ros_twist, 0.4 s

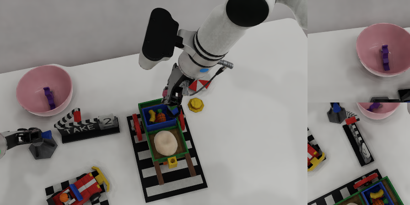R 421 -43 211, 15 25 -96, 91 -41 3, 20. L 438 290 148, 50 -9 -86, -16 -99 1, 59. Camera 111 68 804, 45 -11 -89, -25 -97 0

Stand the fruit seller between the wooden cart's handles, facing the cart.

right_twist: {linear: {x: -0.085, y: 0.006, z: 0.000}, angular: {x: 0.01, y: 0.11, z: 0.71}}
right_gripper: {position: 0.000}
left_twist: {linear: {x: 0.000, y: 0.000, z: 0.000}, angular: {x: 0.00, y: 0.00, z: 0.00}}
left_gripper: {position: 0.060}
